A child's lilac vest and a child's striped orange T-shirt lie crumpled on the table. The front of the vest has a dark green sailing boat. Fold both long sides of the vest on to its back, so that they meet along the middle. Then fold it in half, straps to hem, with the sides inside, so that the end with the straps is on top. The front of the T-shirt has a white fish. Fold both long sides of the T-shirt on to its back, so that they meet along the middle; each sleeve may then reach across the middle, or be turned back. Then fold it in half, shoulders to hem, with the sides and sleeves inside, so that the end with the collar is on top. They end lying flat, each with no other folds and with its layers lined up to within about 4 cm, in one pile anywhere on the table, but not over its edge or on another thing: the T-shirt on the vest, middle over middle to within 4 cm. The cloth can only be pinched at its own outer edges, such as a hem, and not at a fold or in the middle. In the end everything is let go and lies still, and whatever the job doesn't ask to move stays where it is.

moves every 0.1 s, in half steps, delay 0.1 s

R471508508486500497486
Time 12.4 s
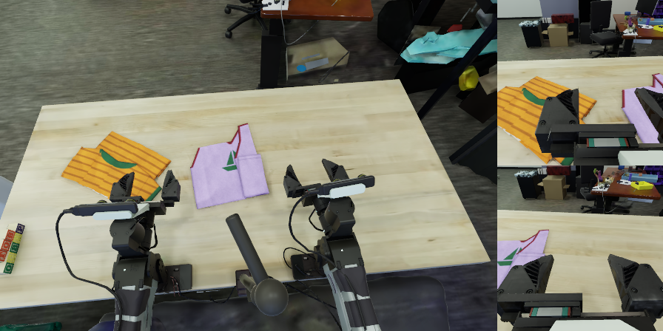C560 R543678356481513597598501519094 L427670345496504600600503504093

R443514513474500494486
R444504515476502494492
R464468527486514497486
R470446540492522501486
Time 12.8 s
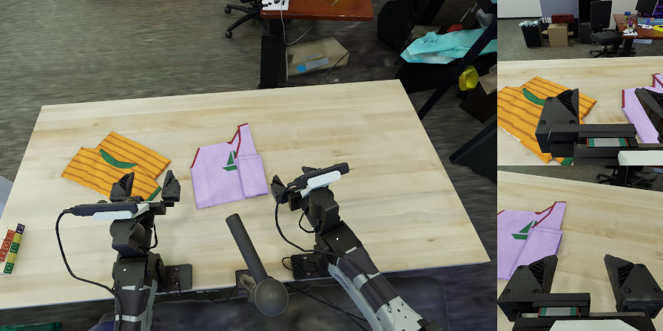C560 R531689354474536590596498529077 L427670345496504600600503504093

R466444539494518505492
R453462536488514503486
R447472534482516502486
R451470530486514505492
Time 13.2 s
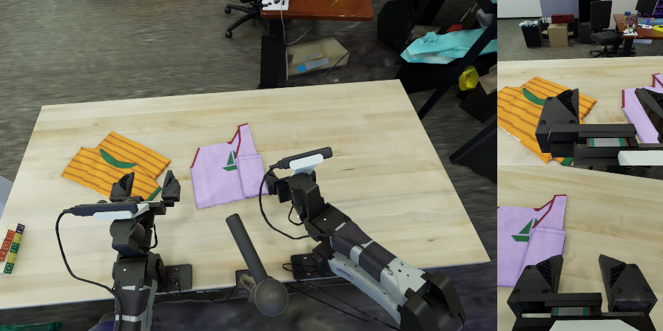C560 R523688358479548585597497525057 L427670345496504600600503504093

R445480529480512502486
R448500522472512498486
R450496520476508498492
R442498519474508498500
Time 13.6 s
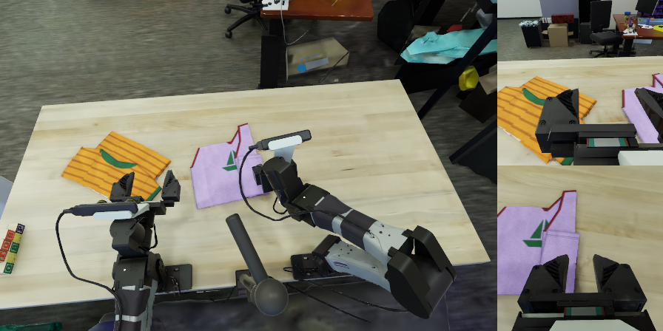C560 R512688362482560578597499524041 L427670345496504600600503504093

R442506515468508495500
R447508511470506493500
R443510509468504493500
R450514502468502493500
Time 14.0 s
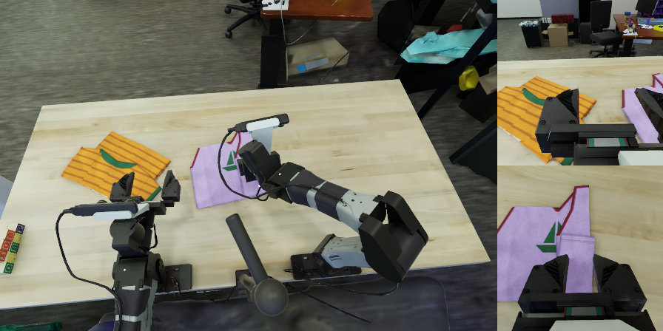C560 R503689365484570570597499523040 L427670345496504600600503504093

R446516503468502493500
R464512497476502496500
R481520490482502496500
R491526489486502497500
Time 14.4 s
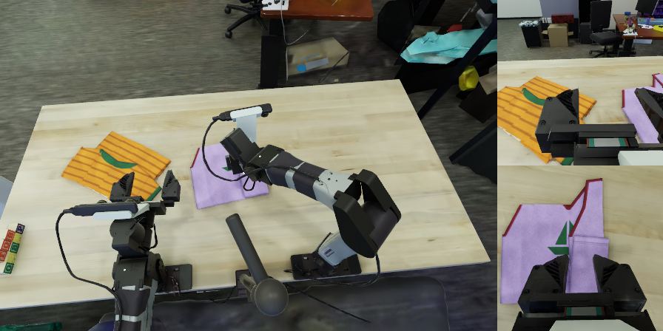C560 R495691367487579560598500522040 L427670345496504600600503504093

R491530493490500497500
R486526499492500499500
R486516501
R484512503496502502500
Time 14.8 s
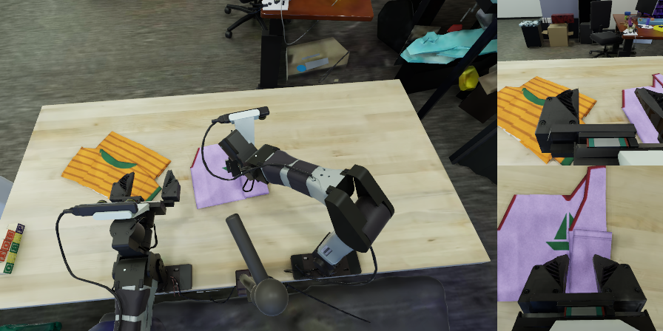C560 R494696366488583555598499522040 L427670345496504600600503504093

R484512505
R483512507
R481508508500500502500
R483502509
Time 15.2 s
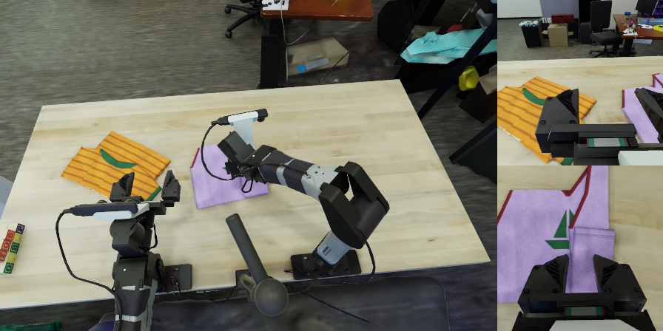C560 R494699366489584553598499521040 L427670345496504600600503504093

R485498507
R485494507
R485492507
R487492507
R487492507
R487492507
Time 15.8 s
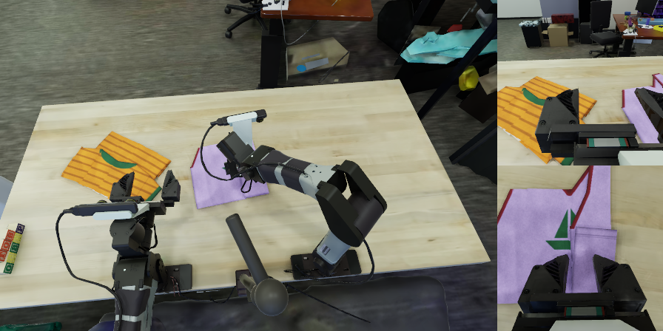C560 R493700366489585552598499522040 L427670345496504600600503504093

R492494505
R496496504
hold
hold
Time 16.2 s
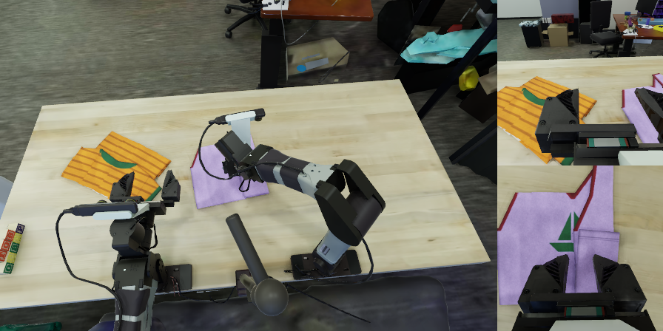C560 R492699367488584553598500522040 L427670345496504600600503504093

hold
R502506500
R500512500
R500518500500502498500
R498522500
R502522498500504498500
R504522498
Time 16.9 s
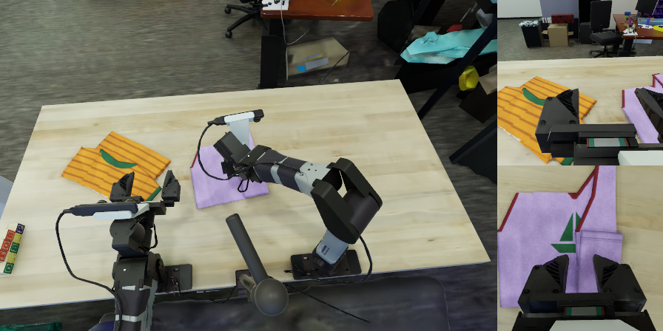C560 R490701367488584553598501522040 L427670345496504600600503504093

R506524499500506498500
R508528497500506496500
R510532495500506496500
R512532495500506496500
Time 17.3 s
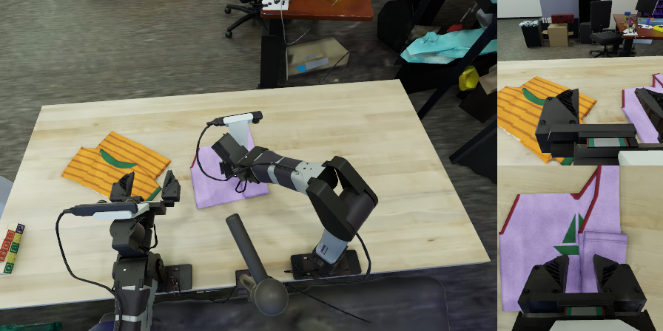C560 R489702367487584553598502520040 L427670345496504600600503504093

R514532495501504494500
R516534495501504494500
R517532493499502494500
R519532494499502494500
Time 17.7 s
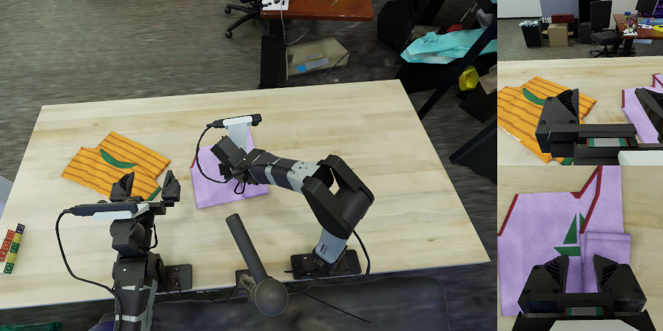C560 R488705367488584554598502519040 L427670345496504600600503504093

R519532494499502494500
R519534494499502494500
R519536492499502494500
R521536492499502494500
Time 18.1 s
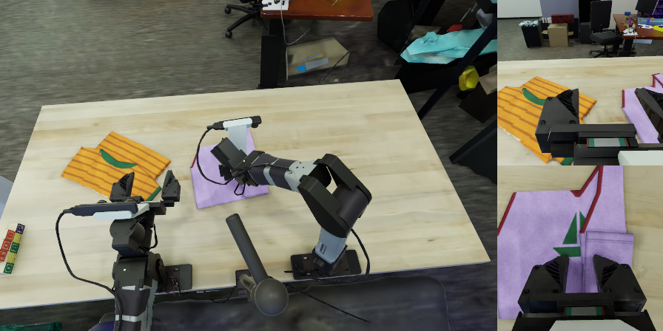C560 R488707368488583554598502519040 L427670345496504600600503504093

R521540490499502494500
R500500500500500500500
R500500500500500500500
hold
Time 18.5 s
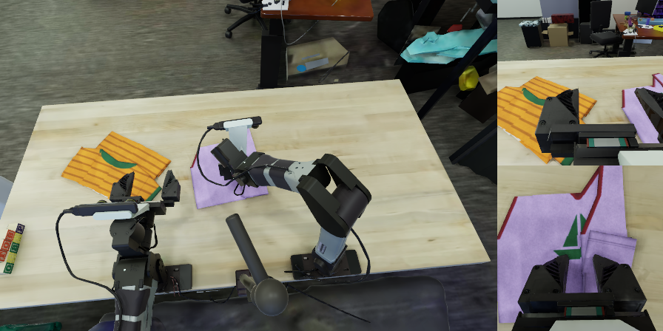C560 R487707369487582556598503518040 L427670345496504600600503504093

R502504496
R502504496
R502504496
R502504496
R509506493496500498500
R513508489496500496500
R517510485495500494500
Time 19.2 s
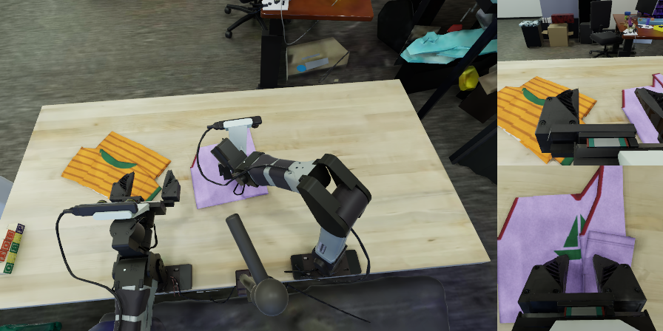C560 R487707369487582556598503518040 L427670345496504600600503504093

R521512484493500491500
R526514482493500491500
R528514480493500489500
R528514480493500489460
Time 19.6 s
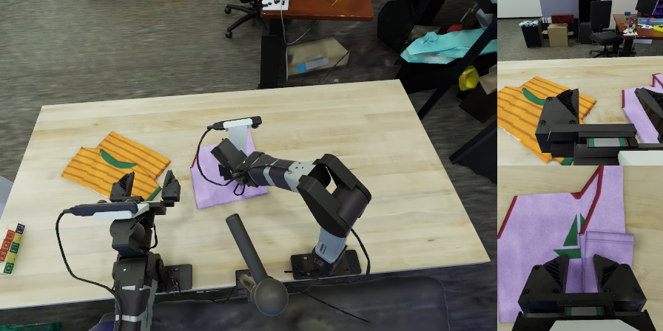C560 R487707369487582556598503518040 L427670345496504600600503504093

R528514482493500491460
R520514482493500493483
R520512482493500493488
R520512482493500493488
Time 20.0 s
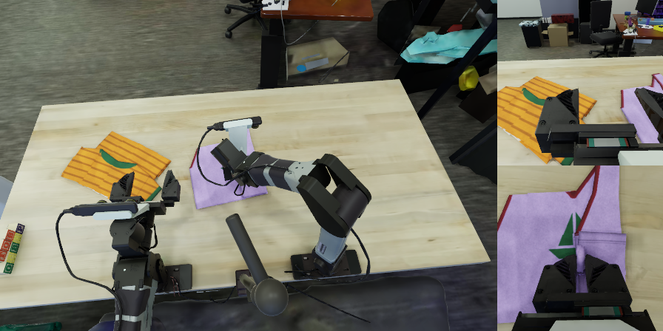C560 R488707368489582556598501518013 L427670345496504600600503504093

R520512482493500493488
R520512482493500493490
R520512482493500493490
R517512483493500493490
R515512487494500495490
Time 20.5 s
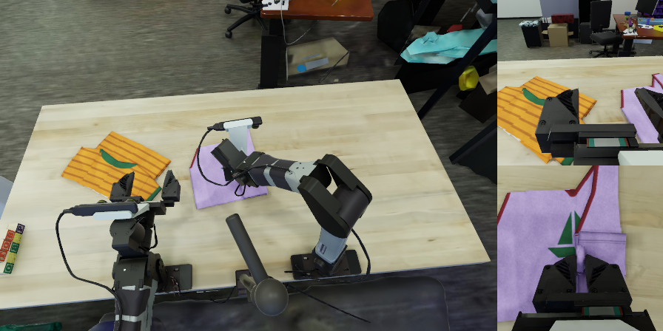C560 R489707368490583555598500518013 L427670345496504600600503504093

R511512491
R507510493
R505510494
R504510496
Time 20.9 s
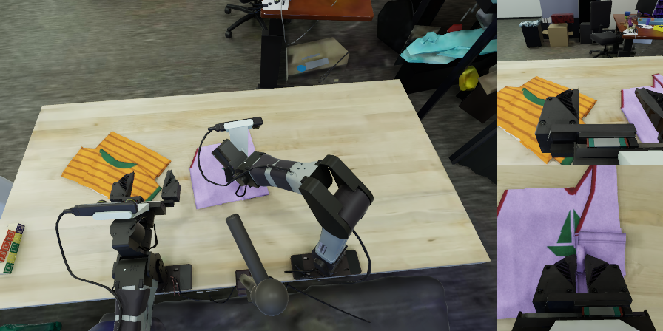C560 R490707367490583554598500518013 L427670345496504600600503504093

R504510496
R503508494
R501508494
R510488499495500514490
R520468504491500531490
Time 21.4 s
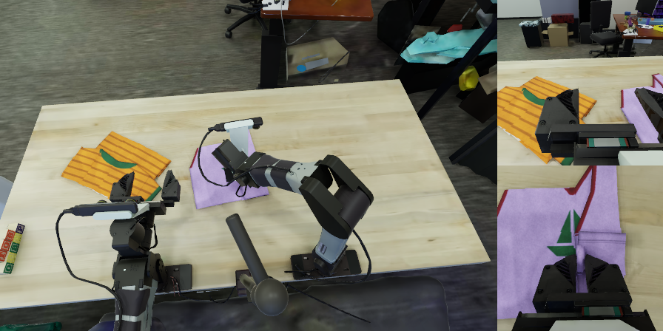C560 R490707367490583554598500518012 L427670345496504600600503504093

R527450508490500545490
R525434516492500551490
R508416527499498556490
R491400535505496561490
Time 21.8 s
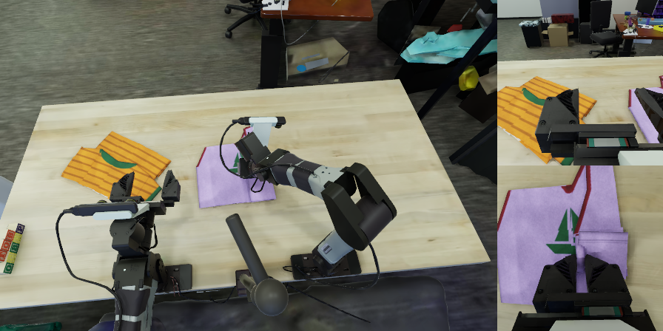C560 R499706364478587545597519512012 L427670345496504600600503504093

R490386543511496563490
R494376548512496565490
R510362551514498565490
R522350552517500564490
